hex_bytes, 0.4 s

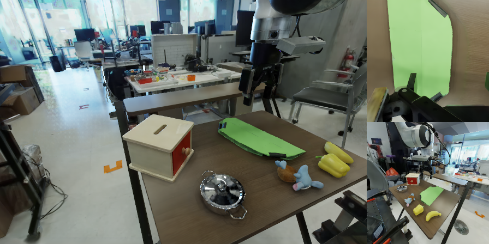R 215 197 500, 0 100 0, -83 0 -55, 89. Camera 357, -1 46 89, 100 3 0

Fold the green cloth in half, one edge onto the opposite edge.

done
